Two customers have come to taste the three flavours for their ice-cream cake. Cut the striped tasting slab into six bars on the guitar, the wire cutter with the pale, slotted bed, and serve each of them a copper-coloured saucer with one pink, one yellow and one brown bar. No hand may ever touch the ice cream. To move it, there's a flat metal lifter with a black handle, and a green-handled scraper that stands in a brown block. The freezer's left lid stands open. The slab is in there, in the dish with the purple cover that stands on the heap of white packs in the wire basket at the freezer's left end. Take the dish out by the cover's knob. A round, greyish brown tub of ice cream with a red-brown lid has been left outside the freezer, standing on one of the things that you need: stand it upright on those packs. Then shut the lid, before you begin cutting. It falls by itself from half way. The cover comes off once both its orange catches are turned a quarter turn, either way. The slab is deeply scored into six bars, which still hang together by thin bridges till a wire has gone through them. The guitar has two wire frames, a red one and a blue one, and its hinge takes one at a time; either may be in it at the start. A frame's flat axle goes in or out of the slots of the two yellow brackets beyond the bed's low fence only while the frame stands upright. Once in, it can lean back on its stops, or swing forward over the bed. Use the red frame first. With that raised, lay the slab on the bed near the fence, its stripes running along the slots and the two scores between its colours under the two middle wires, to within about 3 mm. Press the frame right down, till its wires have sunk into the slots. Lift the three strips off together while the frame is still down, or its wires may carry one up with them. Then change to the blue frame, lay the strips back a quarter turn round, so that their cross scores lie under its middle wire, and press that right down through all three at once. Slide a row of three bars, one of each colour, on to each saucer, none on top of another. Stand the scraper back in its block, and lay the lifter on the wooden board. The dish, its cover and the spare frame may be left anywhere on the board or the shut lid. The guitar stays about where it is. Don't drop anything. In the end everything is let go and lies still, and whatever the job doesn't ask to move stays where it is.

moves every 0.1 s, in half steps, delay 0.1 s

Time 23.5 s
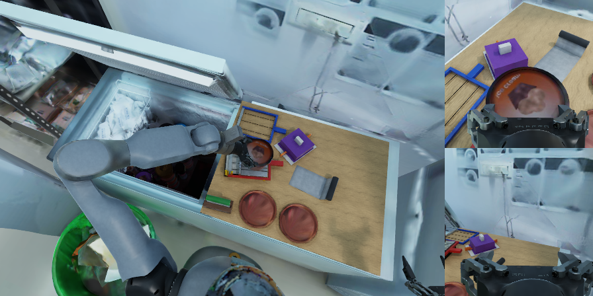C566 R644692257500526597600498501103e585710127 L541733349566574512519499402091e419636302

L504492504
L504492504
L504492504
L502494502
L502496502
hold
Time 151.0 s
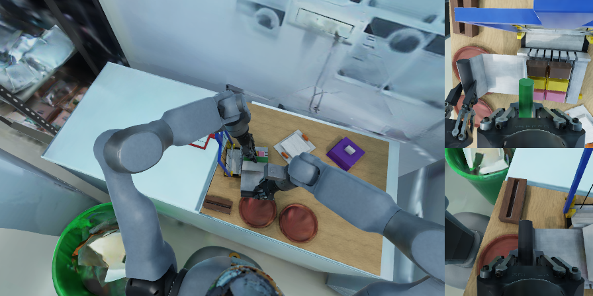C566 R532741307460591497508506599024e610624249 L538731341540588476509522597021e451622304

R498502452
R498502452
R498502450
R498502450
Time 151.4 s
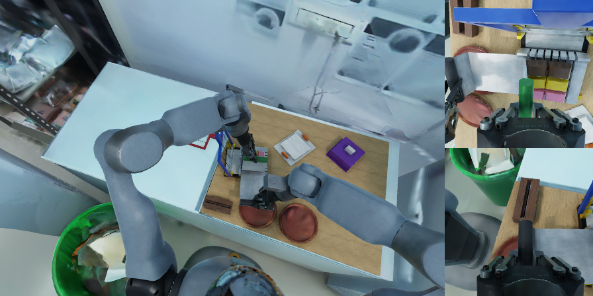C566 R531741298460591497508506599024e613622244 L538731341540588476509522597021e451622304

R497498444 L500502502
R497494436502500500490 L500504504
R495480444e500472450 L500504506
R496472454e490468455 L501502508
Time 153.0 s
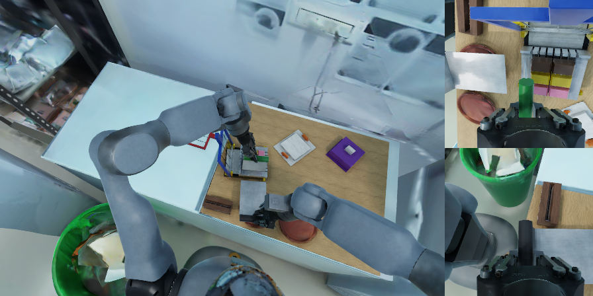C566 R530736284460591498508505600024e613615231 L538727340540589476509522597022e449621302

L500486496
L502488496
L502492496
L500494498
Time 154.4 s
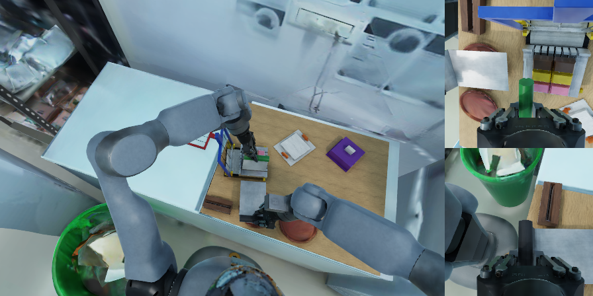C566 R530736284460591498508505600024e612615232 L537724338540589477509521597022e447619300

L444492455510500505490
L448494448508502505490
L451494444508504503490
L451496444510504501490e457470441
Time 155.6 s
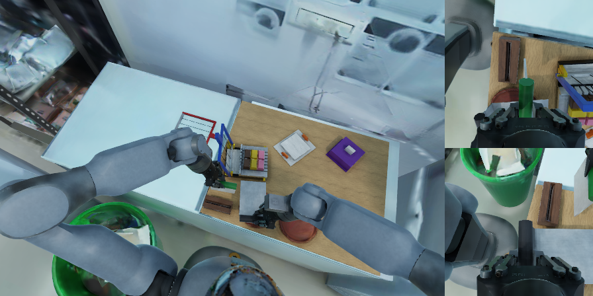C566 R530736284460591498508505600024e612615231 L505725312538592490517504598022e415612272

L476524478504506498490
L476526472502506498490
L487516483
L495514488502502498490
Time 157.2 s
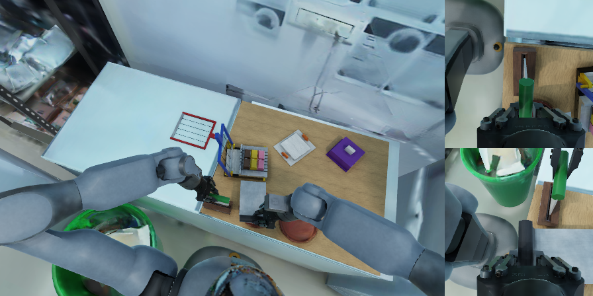C566 R530736284460591498508505600024e612615231 L499734303540591490524500597022e406617269

hold
L500512498502502500490
L500520496
L499530492
L500536496
L500540496
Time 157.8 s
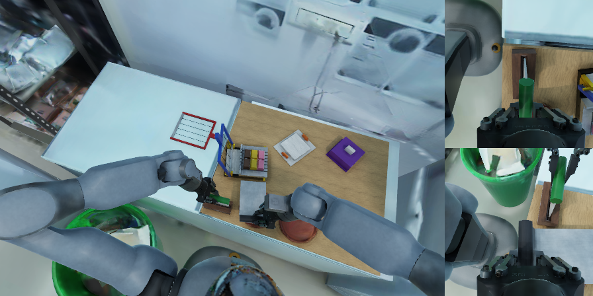C566 R530736284460591498508505600024e612615231 L500739303540591491525499597022e406618271

L500542496
L500526496498500500524
L498508496498500500524
L500500500500500500521
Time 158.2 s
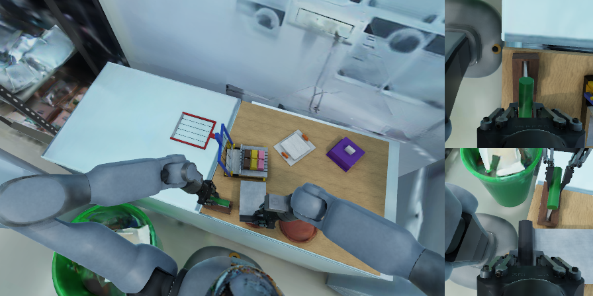C566 R530736284460591498508505600024e612615231 L500745302540591490525500597031e407620276

L500500500500500500506
hold
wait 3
L482464505
L467428511
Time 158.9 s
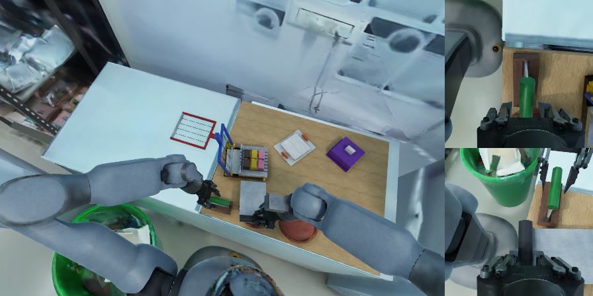C566 R530736284460591498508505600024e612615231 L499744302540591489526500597045e407620275

L479448518
L495484512
hold
hold
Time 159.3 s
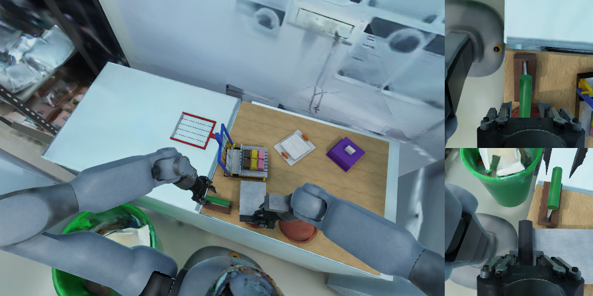C566 R530736284460591498508505600024e612615231 L496736303540591490526500597045e403619267

hold
L496488524497498490500
L496474548493498483500
L493466565494496480500
L492466567494496480500
L487466561494494480500
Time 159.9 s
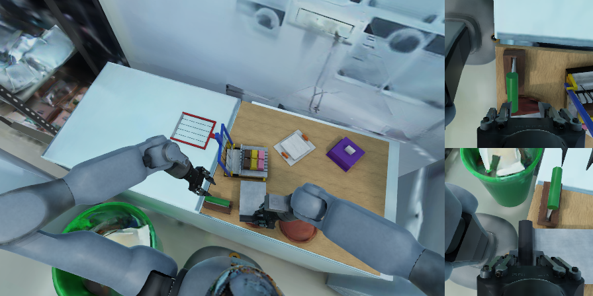C566 R530736284460591498508505600024e612615231 L495731311551585486525501597045e399624268

L485466563494494480500
L487462561494494478500
L487462563496494476500
L487464561496494476500
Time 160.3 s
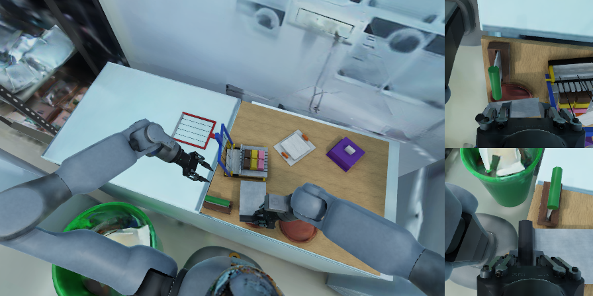C566 R530736284460591498508505600024e612615231 L493723323564575484523502597045e394631270

L489464561494492476500
L493460563494492474500
L493460563496494472500
L495464563498492470500
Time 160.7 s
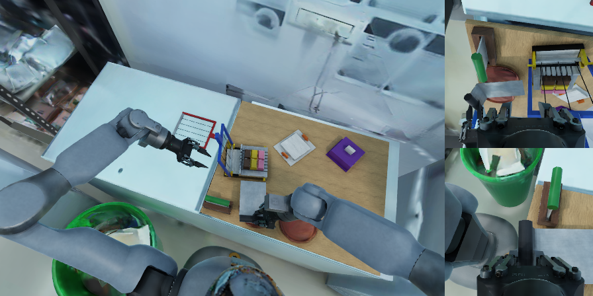C566 R530736284460591498508505600024e612615231 L492715334578561483519502598045e391639274

L499464562497490468500
L501466560495492468500
L501468560497492466500
L500480544498492476500
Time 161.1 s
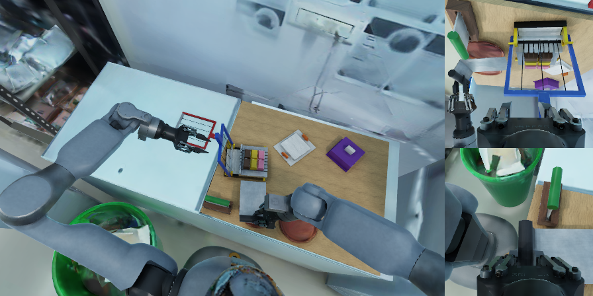C566 R530736284460591498508505600024e612615231 L493706346591540487514501599045e389647279

L496492526499496486500
L499490516501498488500
L499496514499498492500
L499496512500498494500
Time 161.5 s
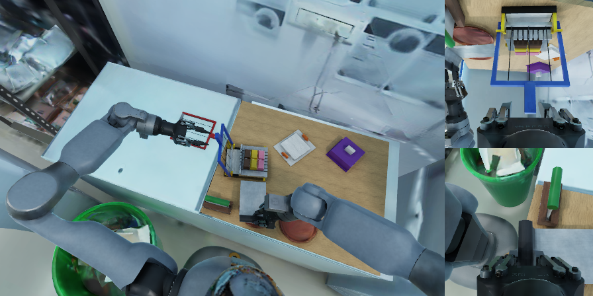C566 R530736284460591498508505600024e612615231 L492704351595529489511500599045e389651281

L499492512499498492500
L499494510499498492500
L499496510500498494500
L500496506
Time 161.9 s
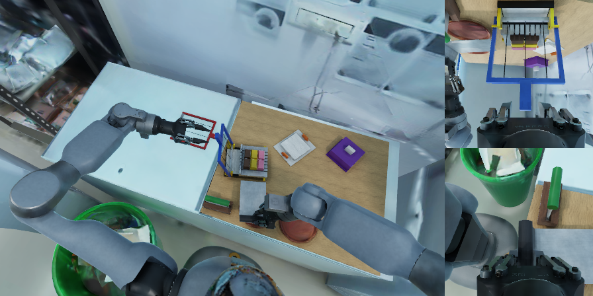C566 R530736284460591498508505600024e612615231 L492703354597524490510500600045e389653283

hold
hold
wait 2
L522506498
L542514495
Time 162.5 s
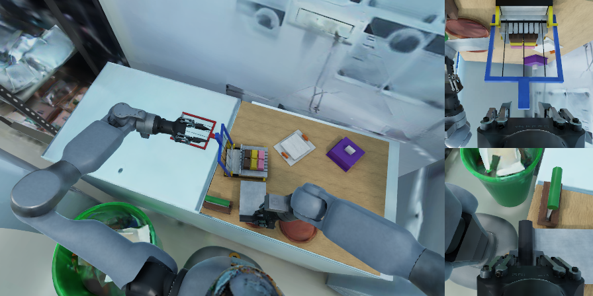C566 R530736284460591498508505600024e612615231 L493703354597523491509500600045e389653283

L555518485500502500493
L555518485500500500493
L533510489498500500486
L511504493498502500486
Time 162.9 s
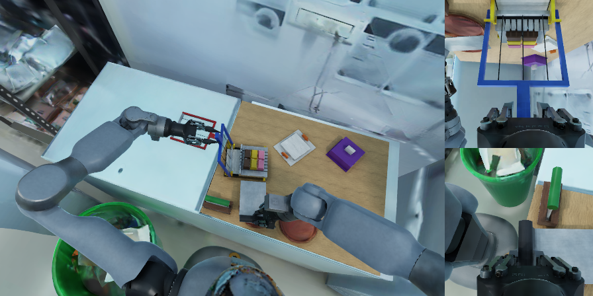C566 R530736284460591498508505600024e612615231 L502705353597523492508500600037e392651286

L502502498500502500486
L500500500500500500486
L500500500500500500486
L500500500500500500487
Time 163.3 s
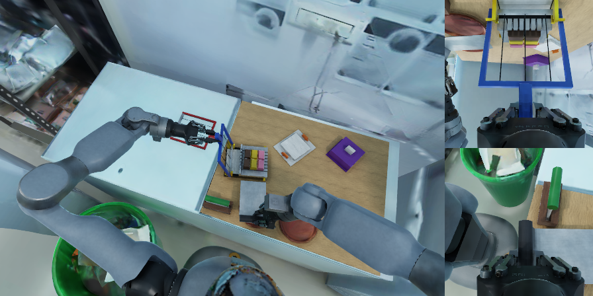C566 R530736284460591498508505600024e612615231 L503706353597523491509500600022e393651287

L500500500500500500493
L502500500500500500493
L530496498500500504493
L558490493501500508490
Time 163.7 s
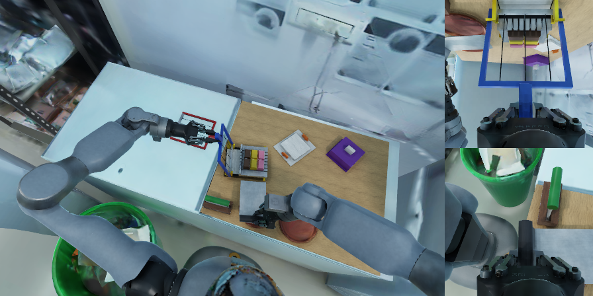C566 R530736284460591498508505600024e612615231 L504706353597523491509500600022e393650287

L573494490501500512490
L571498490501500510490
L571504490501500510490
L571508490501500510490
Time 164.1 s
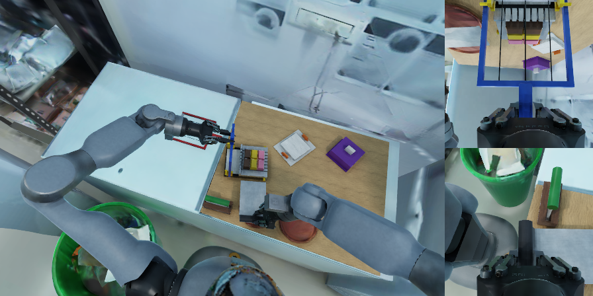C566 R530736284460591498508505600024e612615231 L518704351595530492509500600022e400643291

L569514490501502510490
L567518490501502510490
L567524490501500514490
L565528491501500518490
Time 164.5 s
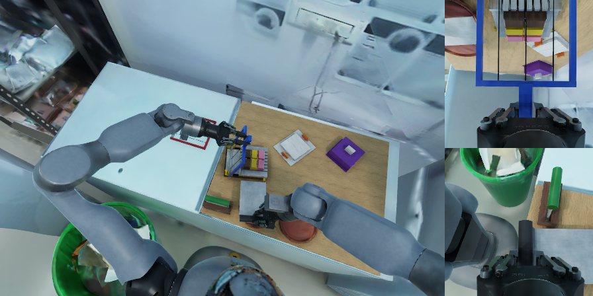C566 R530736284460591498508505600024e612615231 L532707350592537491509500600022e410637296

L563534491502500522490
L561538491502500524490e560476523
L557544491502502524490e562480523
L555546491502502522490
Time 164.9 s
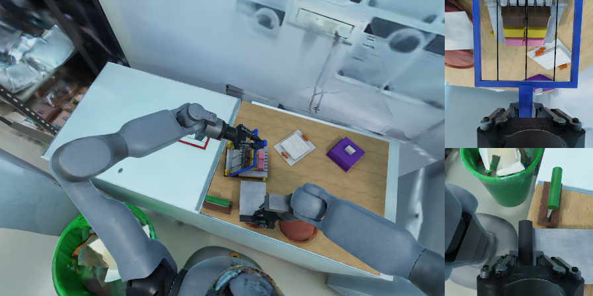C566 R530736284460591498508505600024e612615231 L545714349585551492509500600022e422631301

L551550492502500522490
L548552492502500524490
L542556493502502524490
L540558493502502522490
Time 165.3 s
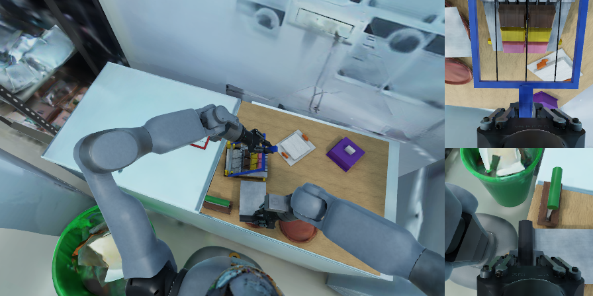C566 R530736284460591498508505600024e612615231 L555724348576565493509500600022e437628305

L532556495502500520490
L526552496503500518490
L522550496501500518490
L520550496501500518490
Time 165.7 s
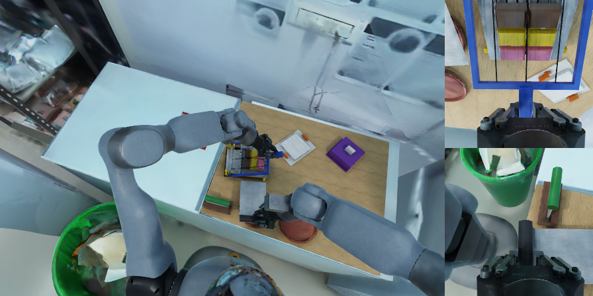C566 R530736284460591498508505600024e612615231 L561735347566575495509499600022e451627308

L516552497501502518490
L514552497501502518490e538524519
L512554497501500518490e530532522
L512556497501500516490
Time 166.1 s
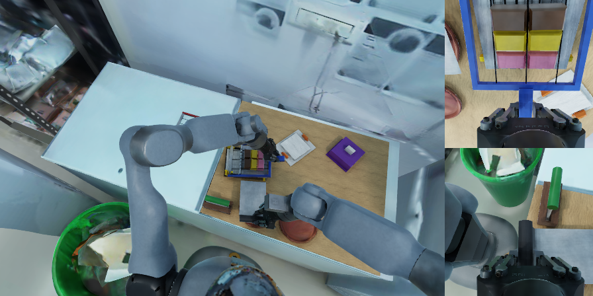C566 R530736284460591498508505600024e612615231 L565745347555583495509499600022e461630310

L508556497501500518490
L506556498501500518490
L502542498501502512490e512534519
L502528498501502508490e492536523
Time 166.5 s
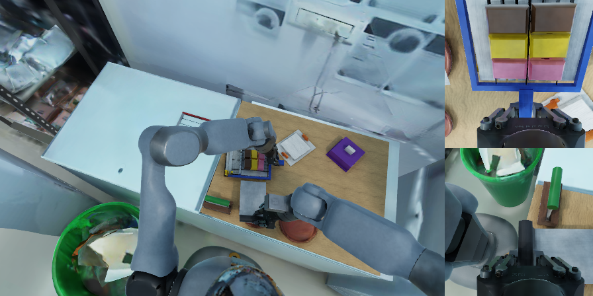C566 R530736284460591498508505600024e612615231 L566756347545589497509499600022e469634313

L502518498
L502512498
L500506498500500502524
L500506498500500502524e493512507
